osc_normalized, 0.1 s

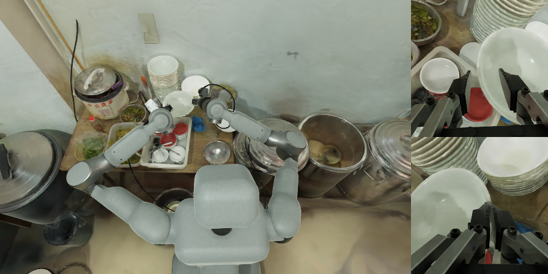R 680 97 236, 69 37 -63, 12 -91 -40, 8. L 597 244 264, 70 9 -71, 47 -80 37, 33. Camera -144 43 1189, 52 0 -85, -3 -100 -1

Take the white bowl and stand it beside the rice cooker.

[0.000, 0.000, 0.000, 0.000, 0.000, 0.000, 1.00, 0.023, -0.002, -0.031, -0.012, -0.014, -0.004, 0.36]
